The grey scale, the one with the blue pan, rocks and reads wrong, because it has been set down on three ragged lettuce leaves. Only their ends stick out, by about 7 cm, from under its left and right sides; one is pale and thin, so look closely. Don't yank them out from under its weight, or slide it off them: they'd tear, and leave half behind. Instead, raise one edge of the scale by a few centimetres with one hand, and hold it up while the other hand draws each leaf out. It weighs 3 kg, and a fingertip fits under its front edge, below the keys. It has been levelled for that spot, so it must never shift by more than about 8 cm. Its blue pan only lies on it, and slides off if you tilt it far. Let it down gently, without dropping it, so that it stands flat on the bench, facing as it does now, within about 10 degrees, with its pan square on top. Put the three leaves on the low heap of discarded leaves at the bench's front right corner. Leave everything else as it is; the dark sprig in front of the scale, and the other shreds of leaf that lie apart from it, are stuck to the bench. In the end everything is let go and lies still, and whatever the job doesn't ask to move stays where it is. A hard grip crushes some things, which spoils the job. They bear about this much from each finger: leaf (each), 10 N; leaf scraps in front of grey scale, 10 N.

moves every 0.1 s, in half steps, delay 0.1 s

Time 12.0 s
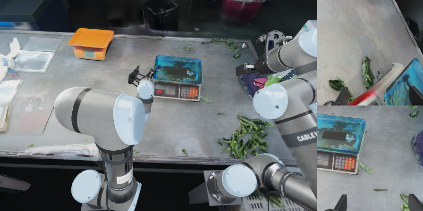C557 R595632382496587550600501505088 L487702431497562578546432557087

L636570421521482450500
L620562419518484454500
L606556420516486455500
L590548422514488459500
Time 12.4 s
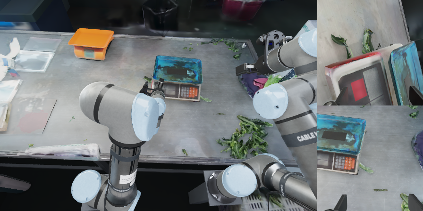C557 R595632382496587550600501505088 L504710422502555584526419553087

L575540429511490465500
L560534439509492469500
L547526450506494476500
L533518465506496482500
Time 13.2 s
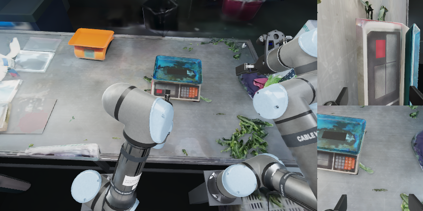C557 R595632382496587550600501505088 L517717411508548587505412548087

hold
hold
hold
hold
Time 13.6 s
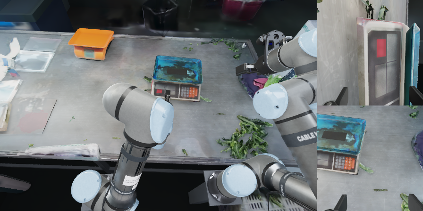C557 R595632382496587549600501505088 L517717410509548588505412547087

hold
R495498506
R484494519498494498500
R466490543494486495500
R441484573491478491500
R414482604487468487500
R387486634483460484500
R356496661480450480500
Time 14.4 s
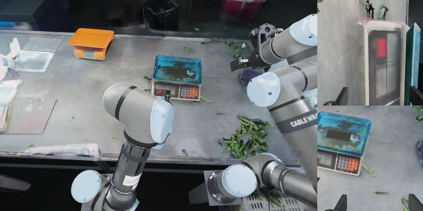C557 R589630389495589546599498513088 L517717410509548587505412547087

R328512685478444480500
R359514647481454484500
R338534659482450482500
R317556669480446482500
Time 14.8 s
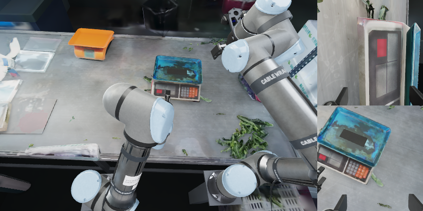C557 R572631409494593537594493533088 L517717410509548587505412547087

R351552634483456486500
R323578650481450484500
R298608658479444484500
R335592625483454486500
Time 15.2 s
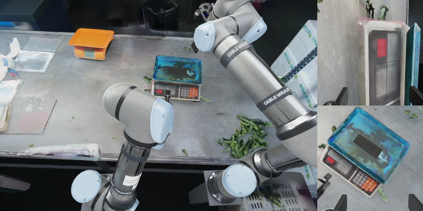C557 R552637427493595529585490552088 L517717410509548587505412547087

R309622632479448486500
R293652629479444484500
R334628601483456488500
R316656599481452488500
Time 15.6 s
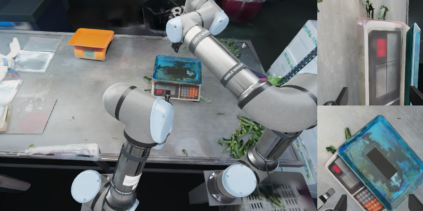C557 R530651444494598520571490570088 L517717410509548587505412547087

R311678590481450488500
R349646568485460491500
R341666563483456490500
R344676551483456490500
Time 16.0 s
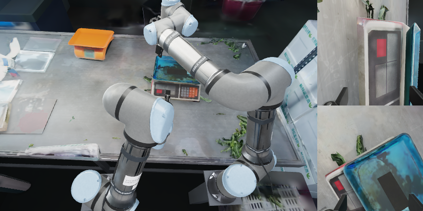C557 R509670455496599511556493583088 L517717410509548587505412547087

R345688546483456490500
R354684534483458492500
R377662524487464493500
R408624513488474495500
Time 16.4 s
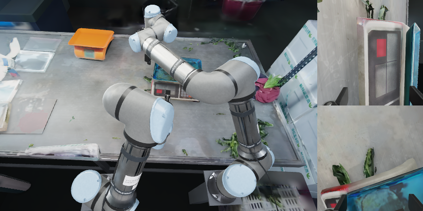C557 R491690461499600504540497592088 L517717410509548587505412547087

R441582506492482497500
R466548503496490498500
R482526500
R490514499
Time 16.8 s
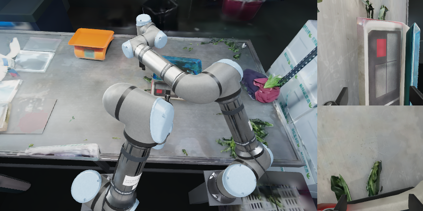C557 R483702462500600500532500595088 L517717410509548587505412547087

R494506499
R496504500
hold
hold
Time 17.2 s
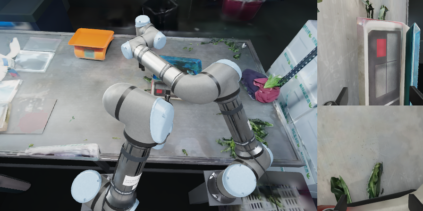C557 R482703462500600500531500595088 L517717410509548587505412547087

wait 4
R502510502 L501506510
R502522502 L502514518
R504534502 L504520526
R504544502 L505526533
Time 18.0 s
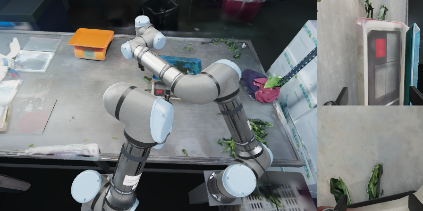C557 R481704462500600500531500595088 L517717411509547588505412547087

R506548503 L505526535
R506550503 L505528537
R508550503 L505528537
R508550503 L506528539
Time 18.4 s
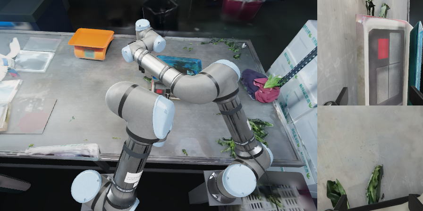C557 R481709462500600500531500595088 L518720415509548588505412547087

R508552505 L506526539500498500500
R506552505 L506526539
R506552505 L506522541
R506552503 L504518543
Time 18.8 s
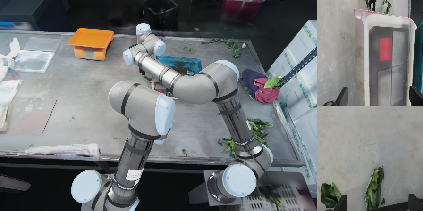C557 R482715463500600500531500595088 L518723420509547588505412547087

R506540503 L503512532
R506538501 L503504530
R504536500 L502498526
R504532500 L502496522
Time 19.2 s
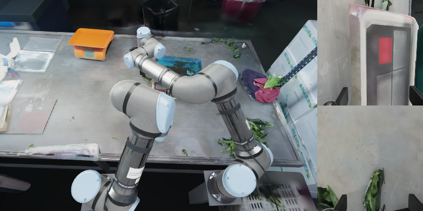C557 R482720463500600500531500595088 L519724424508547588505412547087

R504532500 L500492516
R504532500 L501490510
R504532500 L501486506
R504526500 L502486504
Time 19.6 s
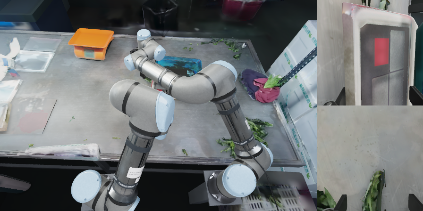C557 R482724463500600500531500595088 L519724426508548588505412547087

R504520500 L502482504502500500500
R504512500 L502480504
R504508498 L502478504504500498500
R504504498 L502476504
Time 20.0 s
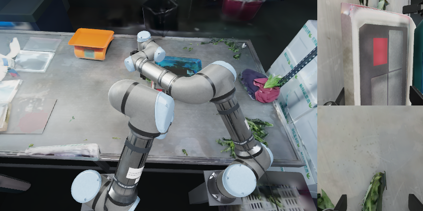C557 R482726463500600500531500595088 L519723426508548588505412547088

L502476504
L502476504
L502476504504500498500
L502478504
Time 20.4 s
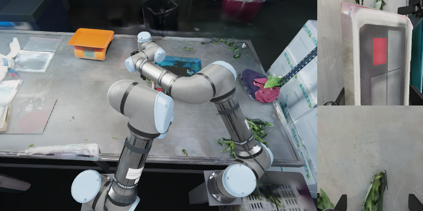C557 R483727463500600500531500595088 L519720427508547588505412547088

L502480502
L500482502
L500482502
L500484502504500500500
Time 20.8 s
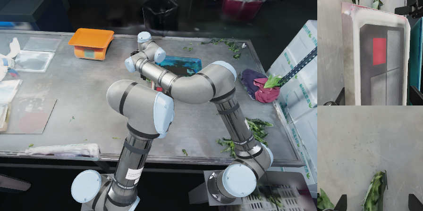C557 R483727463500600500531500595088 L519719427508546588504411546088

L500484502
L500486502
L500486502
L500486502
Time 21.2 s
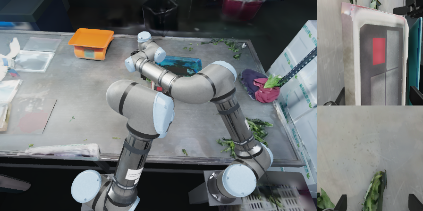C557 R483727463500600500531500595088 L519718427508546589505411545088

L500486502
L500486502
L500486502
L500488502502500498500
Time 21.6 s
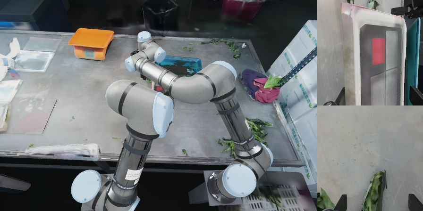C557 R483726463500600500531500595088 L519717427508545589505411545088

L502488502
L502490502
L502492502
L502494502
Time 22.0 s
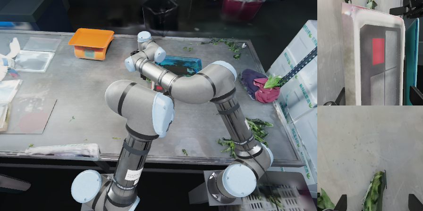C557 R483726463500600500531500595088 L519716427508545589504410544088

L502496500
L500496500
L500496500
L500496500
L502496500
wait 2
R500512500500498500479
R500522500500498500479
R502532500500498500479
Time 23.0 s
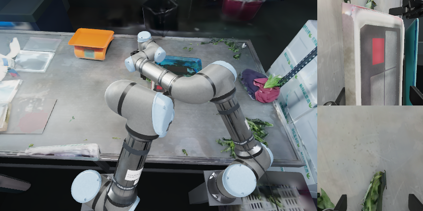C557 R483726463500600500531500595088 L519715427508544589504410544088

R502540500
R502544500498498500491
R502544500
R502540498
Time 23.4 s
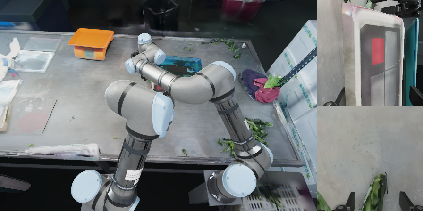C557 R482730463500600500530500595067 L519715427508544589504410544088

R504536498
R504526498500500500463
R504518500500500500463
R504512500500500500463
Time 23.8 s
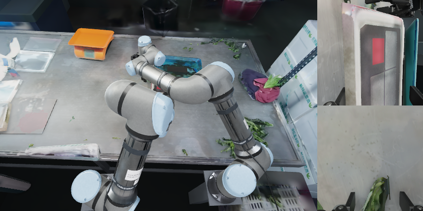C557 R482734463500600500530500596067 L519715427508544589504410544088

R504508500
R504506500500500498477
R504506500498500498493
R504506500
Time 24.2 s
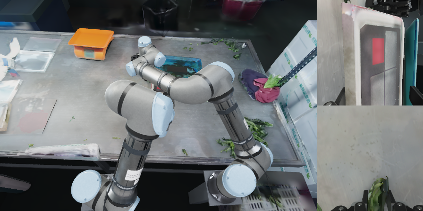C557 R482734463500600500530500596030 L519715427508544589504410544088

R502504498
R502502500
hold
hold
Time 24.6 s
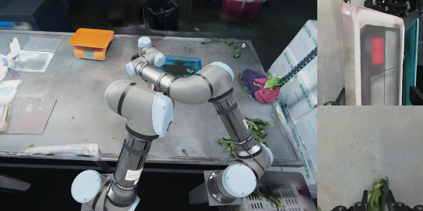C557 R483735463501600500530500596030 L519715427508544589504410544088

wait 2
R488498501
R476498500
R466498499
R456498498
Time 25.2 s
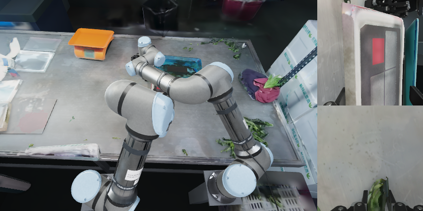C557 R482735463501600500530500596030 L519715427508544589504410544088

R452498497
R450498497
R450498497
R450498497
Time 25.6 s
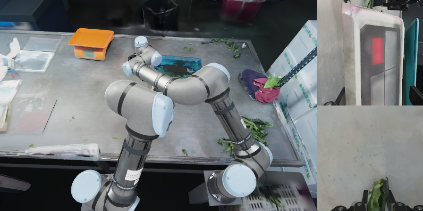C557 R477735463501600500530500596030 L519715427508544589504410544088

R450498497
R450498497
R452494497
R454488498
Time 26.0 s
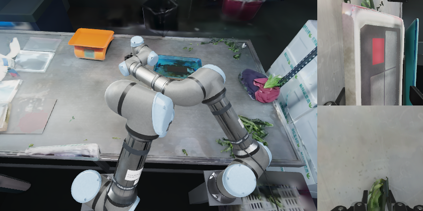C557 R472735463501600500530500596030 L519715427508544589504410544088

R458480498
R464472499
R468466497
R472462497
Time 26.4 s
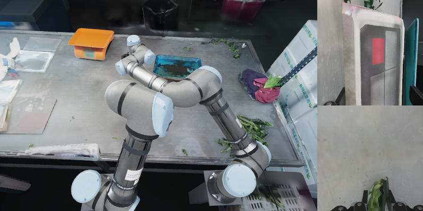C557 R467733463501600500530500596030 L519715427508544589504410544088

R476460498
R478458498
R480456498
R484456496
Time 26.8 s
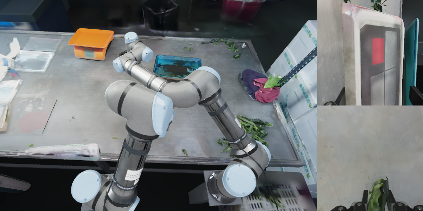C557 R464728464501600500530500596030 L519715427508544589504410544088

R488454497
R490454497
R492452497
R494450497
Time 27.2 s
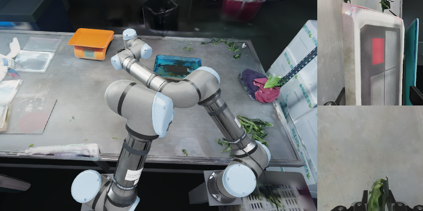C557 R463723463501600499530500596030 L519715427508544589504410544088

R494448497
R496446498
R496444498
R496444498
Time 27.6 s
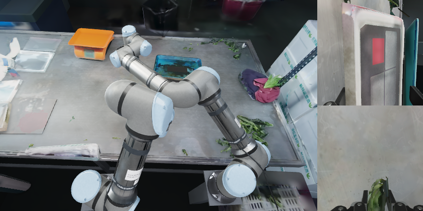C557 R463718463501600499530500596030 L519715427508544589504410544088

R496444498
R496446498
R496446498
R496446498
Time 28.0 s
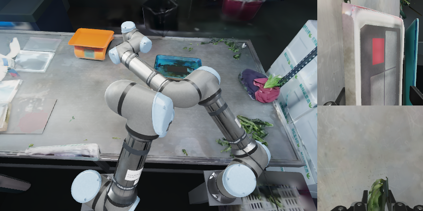C557 R463712463501600499530500596030 L519715427508544589504410544088

R496444500
R496444500
R496446498
R496450498
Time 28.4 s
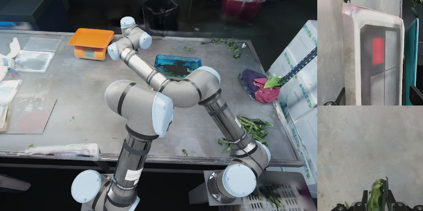C557 R463706463501600500530500596030 L519715427508544589504410544088

R496454498
R496454498
R496464498
R496476498
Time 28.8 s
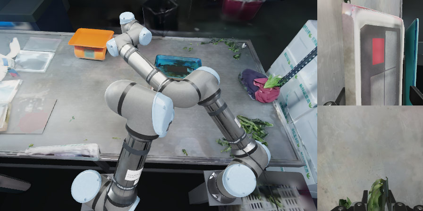C557 R463700463501600500530500596030 L519715427508544589504410544088

R496486498
R496494498
R496496498
hold
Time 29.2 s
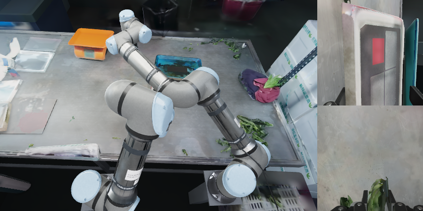C557 R463698463501600500530500596030 L519715427508544589504410544088

hold
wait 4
R506500501
R518498506500502500500
R535492509500504500500
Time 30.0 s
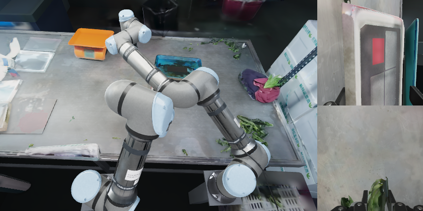C557 R462698463501600499530500596030 L519715427508544589504410544088

R561482516502506502500
R588472520502508502500
R614468523502510502500
R641464521502514500500
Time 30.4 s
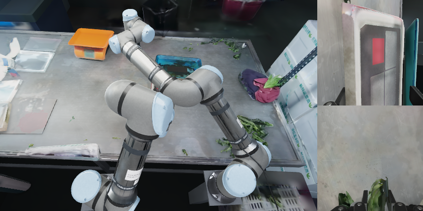C557 R468697464500600499532500595030 L519715427508544589504410544088

R667462518500516500500
R692460510500518500500
R715462498500518500500
R735464484502520500500
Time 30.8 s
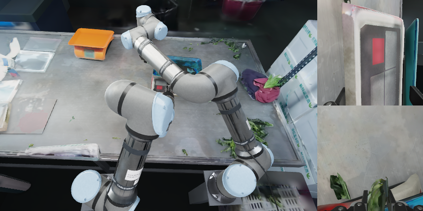C557 R487693467500600499538500593030 L519715427508544589504410544088

R752468466502522500500
R698476469502518500500
R708480451502518500500
R719488434500520500500
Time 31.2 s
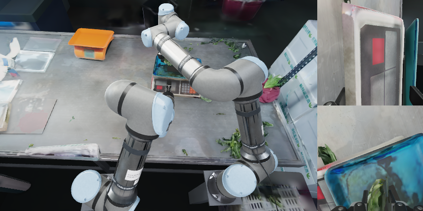C557 R514690464500600500545500589030 L519715427508544589504410544088

R744494409500522500500
R698496422500518500500
R708504401500518500500
R714512380502520500500
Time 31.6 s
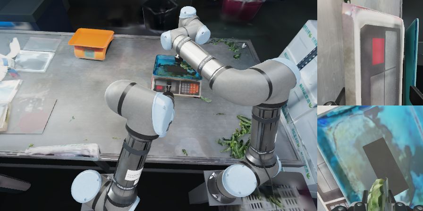C557 R540689456500600499552500585030 L519715427508544589504410544088

R733522349502522500500
R685518373502518500500
R689528353500518500500
R686538335500520500500
